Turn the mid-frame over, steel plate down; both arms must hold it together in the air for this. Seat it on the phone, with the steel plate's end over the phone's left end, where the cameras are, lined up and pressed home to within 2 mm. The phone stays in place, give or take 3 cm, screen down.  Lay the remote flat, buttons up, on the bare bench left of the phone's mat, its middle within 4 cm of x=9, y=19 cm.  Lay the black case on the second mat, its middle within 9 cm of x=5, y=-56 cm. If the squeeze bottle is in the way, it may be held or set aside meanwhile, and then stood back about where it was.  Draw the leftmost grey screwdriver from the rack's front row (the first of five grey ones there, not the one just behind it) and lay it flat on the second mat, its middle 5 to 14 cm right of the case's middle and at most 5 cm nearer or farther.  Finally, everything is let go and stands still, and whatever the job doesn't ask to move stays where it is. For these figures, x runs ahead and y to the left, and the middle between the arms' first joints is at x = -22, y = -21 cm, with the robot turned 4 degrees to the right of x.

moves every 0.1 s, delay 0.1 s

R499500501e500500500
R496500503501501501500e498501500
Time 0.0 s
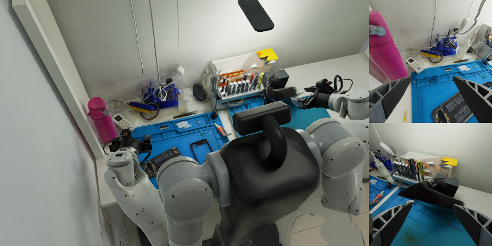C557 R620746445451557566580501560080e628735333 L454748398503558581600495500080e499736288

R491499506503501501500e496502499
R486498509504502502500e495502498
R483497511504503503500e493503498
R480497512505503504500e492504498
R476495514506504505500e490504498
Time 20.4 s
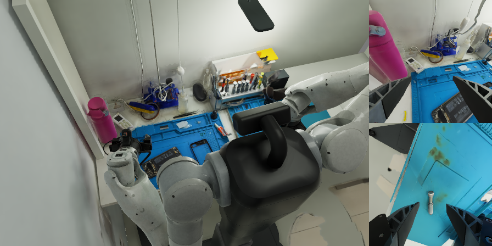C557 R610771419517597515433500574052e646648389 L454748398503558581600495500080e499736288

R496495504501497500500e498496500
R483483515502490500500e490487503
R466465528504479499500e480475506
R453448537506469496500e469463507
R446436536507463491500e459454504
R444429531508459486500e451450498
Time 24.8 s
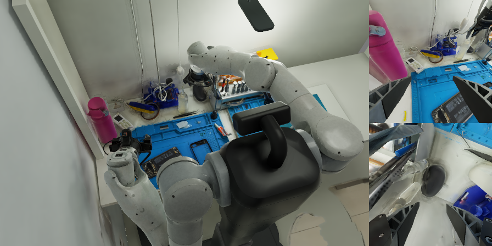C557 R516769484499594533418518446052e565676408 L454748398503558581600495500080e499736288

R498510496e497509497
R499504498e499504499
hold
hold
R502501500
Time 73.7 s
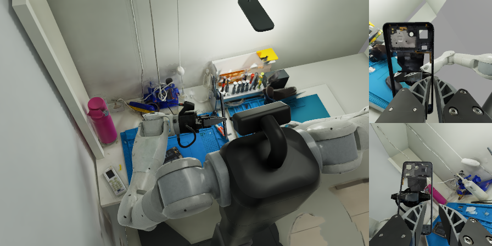C557 R546745413403485521504572569023e655694378 L538728403599490506497428430004e466733321

R495500499
R495500499
R494500499
R494500499
R495500499
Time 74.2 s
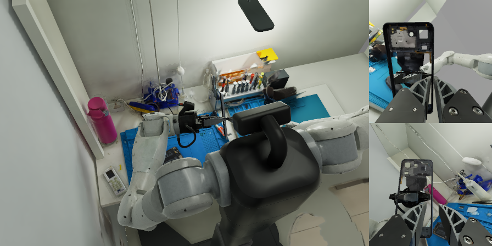C557 R543745413403485521504572569023e654695379 L538728403599490506497428430004e466733321

R496500499
R496500499
R495500499
R495500499
R495500499
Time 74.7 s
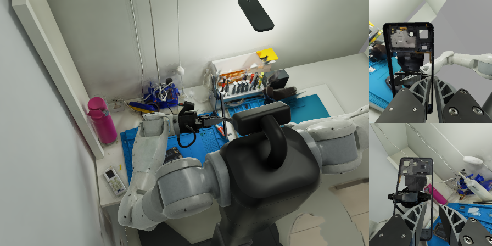C557 R541745413403485521504572569023e653696379 L538728403599490506497428430004e466733321

R495500499
R496500499
R498500499500499500478
R499500500500499500478
R500500500500500500490
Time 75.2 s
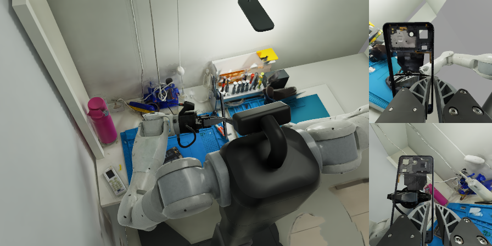C557 R540745413403485521503572569007e653697380 L538728403599490506497428430004e466733321

hold
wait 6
L500500500500500500519
L500500500500500500519
L500500500500500500514
hold
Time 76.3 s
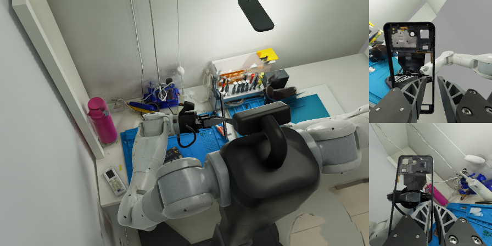C557 R540745413403484520503572569003e653697380 L538728403599490506497428430021e466733321

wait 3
L497500500
L494500500
L493500500
L493500500e483490502
L493500500e481488502
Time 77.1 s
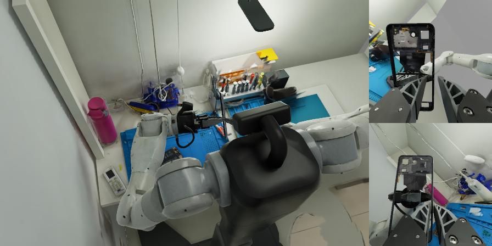C557 R540745413403484521503572569004e653697380 L537728403599490506497428430022e465732321

L494503499
L497501499
L496501500
L495500500e489492502
L495500499e487490502
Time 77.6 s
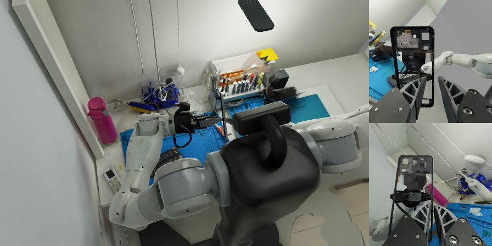C557 R540745413403484521503572569004e653697380 L534728403599490506497428430022e460729322

L495502499
L496502499
L495501500
L495500499
L495500499e490492502
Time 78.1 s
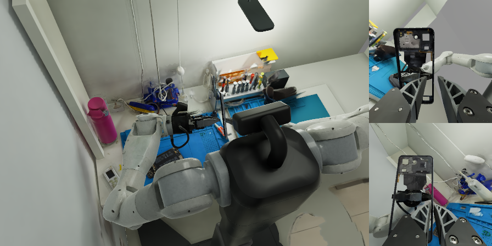C557 R540745413403484521503572569004e653697380 L532729403599490506497428430022e456726322

L497500500e491493502
L498502500
hold
hold
L500500500501500500500e501501500
L500501502503498502500e503503497
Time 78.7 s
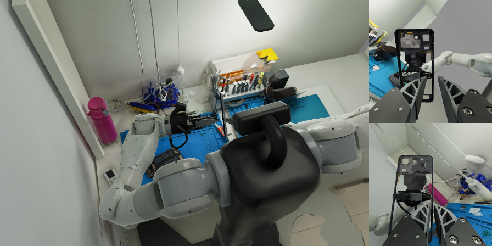C557 R540745413403484521503572569004e653697380 L531729403599490506497429430022e454725322

L499502504505495505500e506506492
L496503507507492508500e510509487
L491503510509489511500e513510482
L482505514510485514500e515511478
L471507517510481516500e517511474
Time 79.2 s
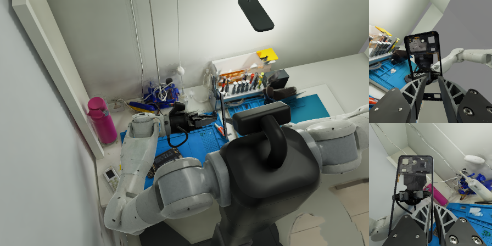C557 R540745413403484521503572569004e653697380 L528732407598504519518439423022e458728316

L458510518509477518500e520510470
L444511517508474521500e521508467
L429512513506471524500e522506465
L415512505505468526500e523503463
L405510494503467527500e523500462
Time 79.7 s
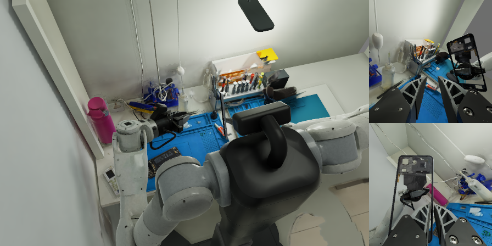C557 R540745413403484521503572569004e653697380 L500738416571534562570468436022e468732301

L400507481500468527500e522497464
L401501470498469527500e521495467
L407496462496471526500e519493470
L419491458496475523500e516492474
L435488460496480520500e514492478
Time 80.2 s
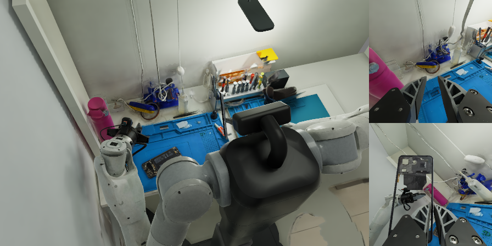C557 R540745413403484521503572569004e653697380 L451739405507555583598511484022e478730285

L453490467496485515500e510494484
L473493479498491509500e507496490
L489497491499497503500e503498495
L497499497
hold
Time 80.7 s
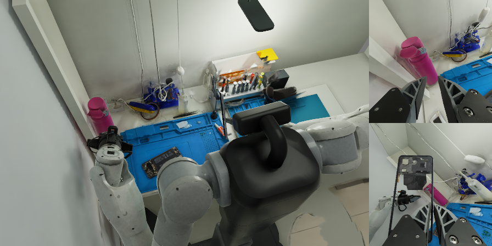C557 R540745413403484521503572569004e652697380 L434736394482557580596528501022e481728279

hold
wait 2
R495500498500498500497e498502502
R484501491500494499497e493505507
R468500482500488498497e486508514
R453499472500482497497e478511521
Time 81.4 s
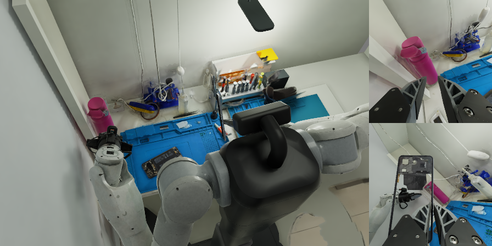C557 R536746410402486515500572569004e650698382 L434736393482557580596528501022e481728279

R443498463503477495497e470511528
R440501454506472492497e463508534
R442504449510469489497e456503538
R448510448516468485497e450496540
R458517451522468482497e446487539
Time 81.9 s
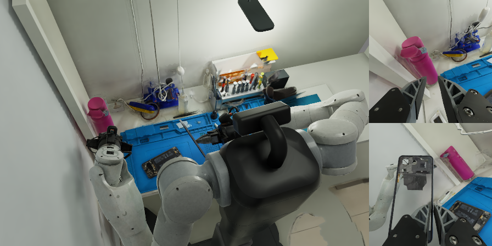C557 R510751388405506469481568571004e634700396 L433736393482557580596528501022e481728279

R471524461527469481497e443479537
R482530477532471480497e441472533
R491532495535474479497e442466527
R496529512537478481497e445462520
R499523527538481484497e450462514
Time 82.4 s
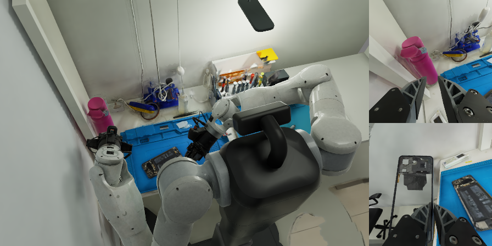C557 R502768376442562447464539585004e608690411 L433736393482557580596528501022e481728279

R501515535535484486497e457464508
R500507537530488489497e465469504
R499503531523492493497e474476501
R499500519514495496497e484485500
R500499508506498498497e493493500
